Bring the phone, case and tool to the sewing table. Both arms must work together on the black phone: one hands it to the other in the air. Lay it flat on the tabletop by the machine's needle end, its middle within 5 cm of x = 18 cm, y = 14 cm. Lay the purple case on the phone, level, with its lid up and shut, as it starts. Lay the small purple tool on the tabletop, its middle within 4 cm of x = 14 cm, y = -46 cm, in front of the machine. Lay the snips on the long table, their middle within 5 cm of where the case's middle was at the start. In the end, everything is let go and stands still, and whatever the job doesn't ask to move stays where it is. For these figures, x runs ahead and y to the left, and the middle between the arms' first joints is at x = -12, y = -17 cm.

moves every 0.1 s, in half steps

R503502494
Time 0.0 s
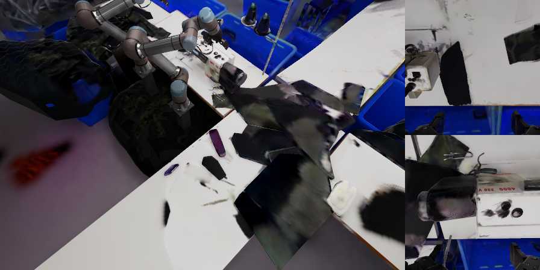C563 R529733543539587530435502576088 L416734670536587532434500575088

R513510477500506500500
R528522450500514500500
R543538414499524501500
R554552378499532501500
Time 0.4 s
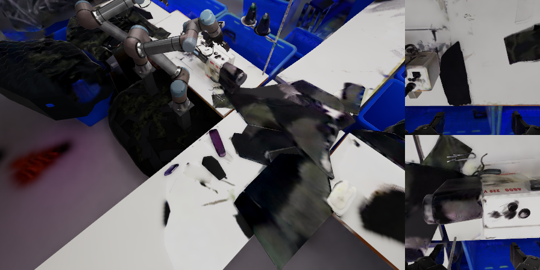C563 R531735538540587528439502580088 L416734670536587532434500575088

R561566343500540503500
R561578310500548503500
R553588283501554501500
R540596265501558501500
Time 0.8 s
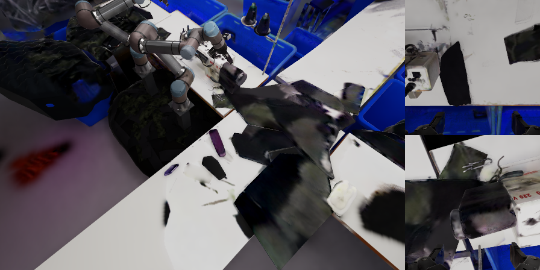C563 R538743520543588521453502588088 L416734670536587532434500575088

R521600253501562501500
R509578310501548501500
R492578308501548501500
R476578310501548501500
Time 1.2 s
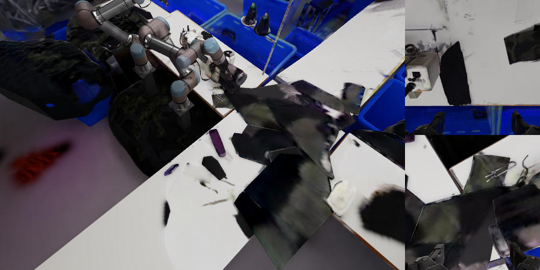C563 R541753493546588511474501597088 L416734670536587532434500575088

R462582302500552500500
R449584303500552500500
R441580318501550499500
R440572342501544499500
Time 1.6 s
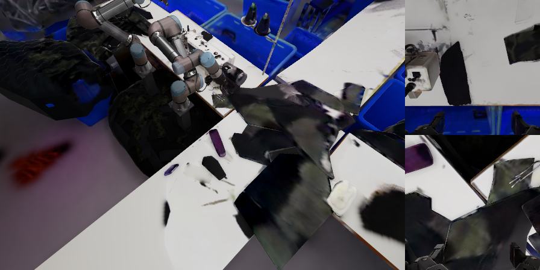C563 R536764467547588501498500600088 L416734670536587532434500575088

R444558373501538499500
R455544408500528500500
R470528441500518500500
R482516467500510500500
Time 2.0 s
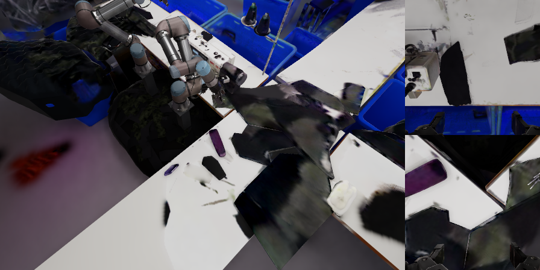C563 R531770455547588495510500599088 L416734670536587532434500575088

R491508483
R496504493
R498502496
hold
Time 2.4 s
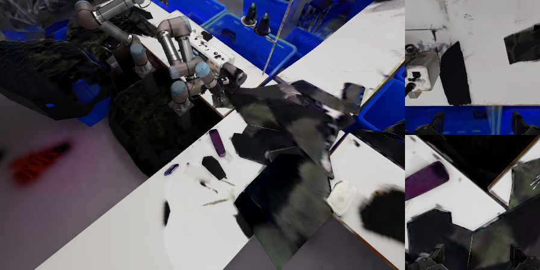C563 R529771453547588494512500599088 L416734670536587532434500575088

hold
R501500493
R505500469501506501500
R509502435501512501500
R515504388502522504500
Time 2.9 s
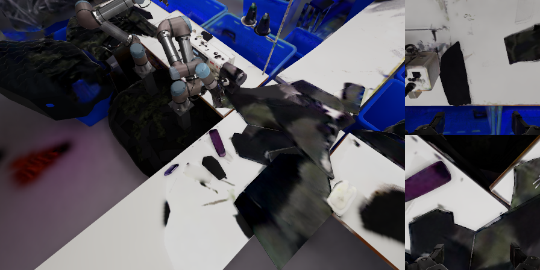C563 R530771450547588494514500599088 L416734670536587532434500575088

R518510341502530504500
R521522297503538506500
R521538259503546506500
R518560228503550506500
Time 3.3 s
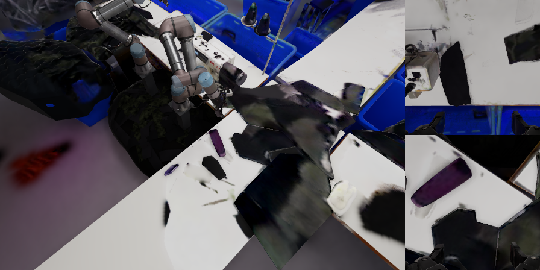C563 R532773427544589488529499596088 L416734670536587532434500575088

R512554283502540504500
R506574272502544504500
R500596261502546504500
R499580309500538503500
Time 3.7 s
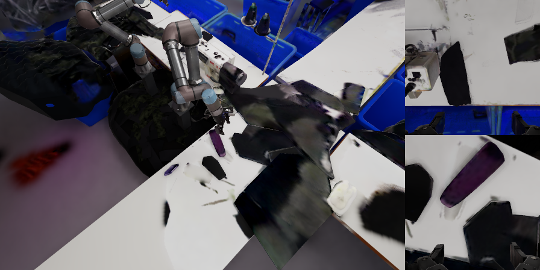C563 R533782399539590481546499589088 L416734670536587532434500575088

R491604291500542503500
R485626285500544503500
R476650274500548503500
R479624321500538503500
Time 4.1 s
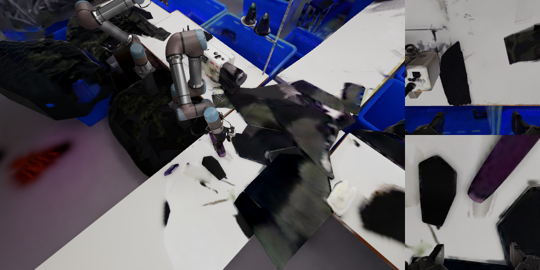C563 R532796374534591475561499579088 L416734670536587532434500575088

R474634330499538501500
R472636347500536500500
R469638358500536500500
R470628378500532500500
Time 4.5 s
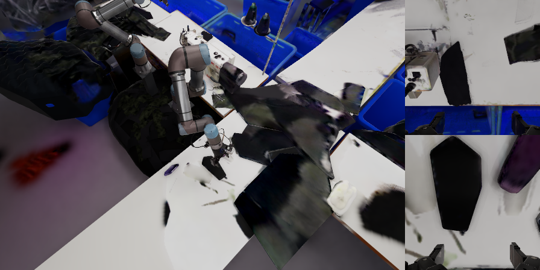C563 R529812355529591470573500569088 L416734670536587532434500575088

R476602409500524500500
R484568441500516500500
R491540466500510500500
R495522482
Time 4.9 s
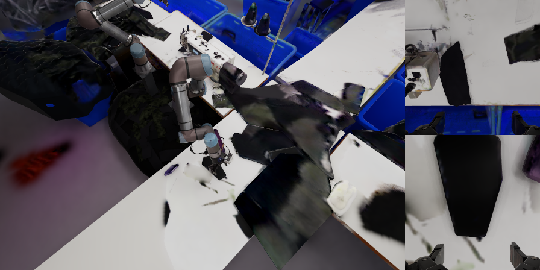C563 R526822346527591467578500563088 L416734670536587532434500575088

R498510490
R500506494
R501502496
hold
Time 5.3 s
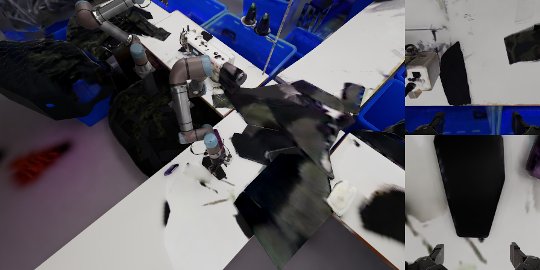C563 R526823345526591467579500562088 L416734670536587532434500575088

hold
hold
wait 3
R499510501 L491502497499510501500
R499520501 L484504493499522501500
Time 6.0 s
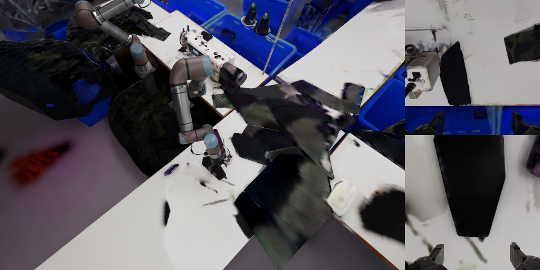C563 R526823345526591467579500562088 L416734670536587532434499575088

R496530502 L474508489497534503500
R496540502 L468510487496544504500
R494544503 L464512485496548504500
R493548502 L461512486496552507500
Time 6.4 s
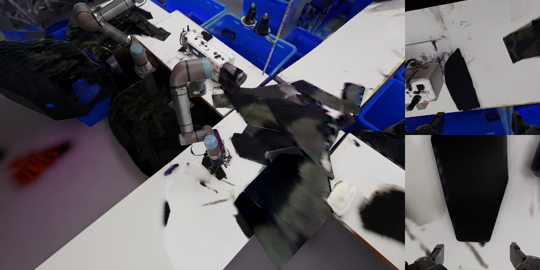C563 R526827345526591467579500562088 L412735668540589524448500586088

R493548502 L460512484496554507500
R493550502 L460510484497554506500
R493550502 L460510484497554506500
R493550502 L460510484497554506500
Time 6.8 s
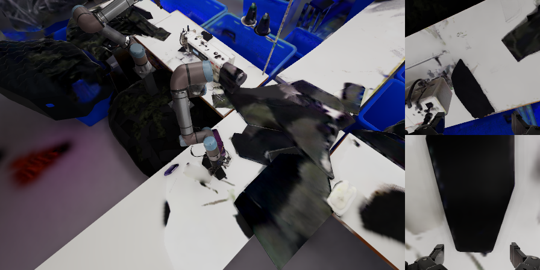C563 R525832345526591467579500562088 L407737666541590514469500595088

R496548502 L460510484497554506500
R496548502 L458510483499554507500
R495542506 L458510483499556507500
R492536509 L457510484499556507500
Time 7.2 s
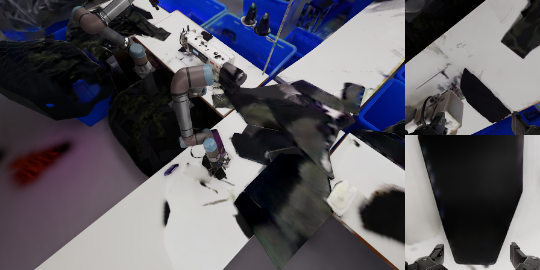C563 R525838345526591467579500562088 L402738664540591504491500600088

R486524515 L459510486499556507500
R484516520 L459510486499554507500
R482510522 L459508486500554506500
R482506522 L457508484502554507500
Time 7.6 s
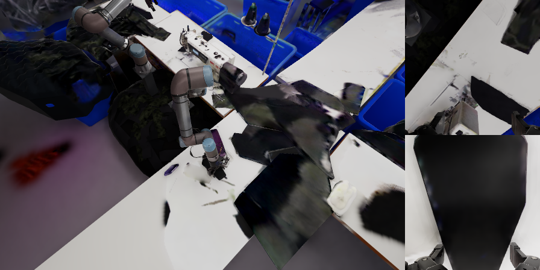C563 R524841347526591467579500562088 L397740663537593495514500599088

R486500515500500500460 L457510484502554507500
R490496510499500499460 L457510484502556507500
R493496504499500499460 L457510484502556507500
R494496503 L459510486502556507500
